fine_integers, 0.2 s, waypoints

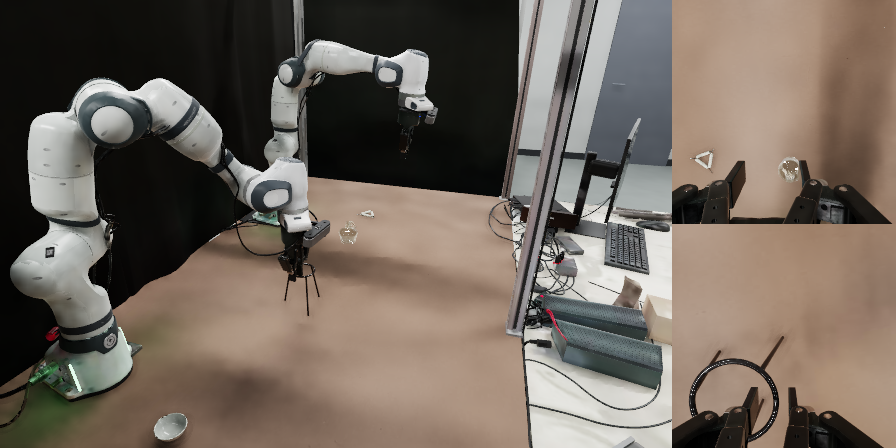R 351 -117 130, 1 0 -100, -15 -99 0, 30. L 556 413 387, -7 5 -100, 3 -100 -5, 54. Camera 826 -1097 767, -31 86 -40, 94 33 0
35059,-11711,13040,31316,-2380,86,3023,55566,41278,38659,-30881,-554,1053,5435

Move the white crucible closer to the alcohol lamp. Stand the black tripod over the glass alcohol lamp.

34895,-12284,15576,31322,-2367,82,2997,53955,37077,37257,-30939,-554,869,3576
